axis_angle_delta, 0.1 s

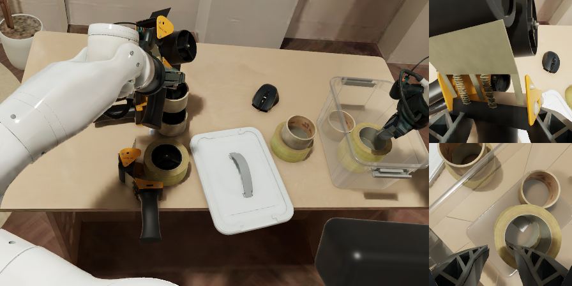R 532 -331 177, 15 18 -97, 78 -62 0, 34. L 557 216 229, 59 -31 -75, -18 -95 25, 41. Camera -33 203 853, 57 -14 -81, 0 -99 17

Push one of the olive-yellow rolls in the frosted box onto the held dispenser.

right position: 0.1 0.2 -1.0; rotation: 0.52 -0.85 -0.10 0.3; gripper: 3.3
left position: 0.0 0.0 0.0; gripper: 0.0
